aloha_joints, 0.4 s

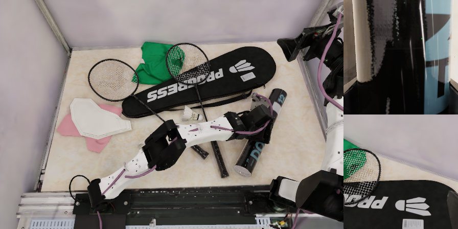R joints -20 70 76 -6 -45 0, 391 -314 414, 90 43 -2, 43 -90 -1, 86. L joints -67 149 127 -24 -7 -42, 250 -293 31, 37 -60 -71, -46 -78 42, 63. Camera -158 20 953, 48 3 -88, 0 -100 -4
[-1.174, 2.592, 2.217, -0.413, -0.115, -0.733, 0.73, -0.352, 1.225, 1.321, -0.096, -0.793, 0.002, 0.99]

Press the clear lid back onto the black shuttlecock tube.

[-1.176, 2.581, 2.212, -0.414, -0.122, -0.729, 1.00, -0.352, 1.225, 1.321, -0.096, -0.793, 0.002, 1.00]
